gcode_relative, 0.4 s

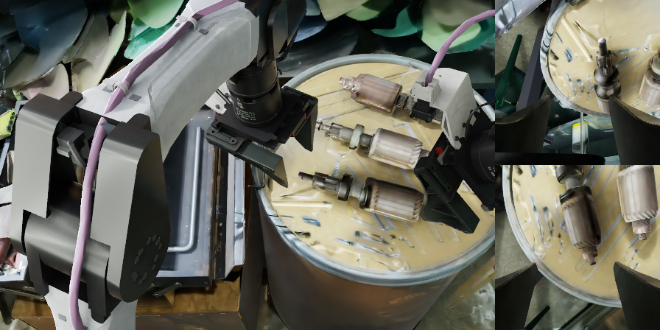R 308 -161 118, 30 57 -76, 85 -52 -5, 77. L 350 22 114, -2 -6 -100, 86 -50 2, 61. Camera -1 7 697, 51 11 -86, 5 -99 -9

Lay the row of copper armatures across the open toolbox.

T1 G91 G1 X3.6 Y9.0 Z-17.1 A0.5 B-0.9 C5.4 S76.2
T2 G91 G1 X8.4 Y-20.7 Z-18.6 A-1.4 B2.5 C5.2 S53.0
